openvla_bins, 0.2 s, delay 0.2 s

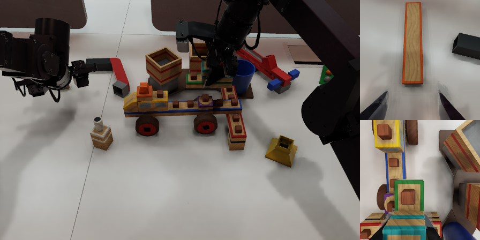R 62 -93 646, -32 65 69, -1 -73 69, 31. L -287 -91 740, -26 1 97, 94 -24 25, 58. Camera 533, 2 -68 -74

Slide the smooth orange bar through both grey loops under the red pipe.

128 128 128 128 128 128 0 128 128 128 128 128 128 167
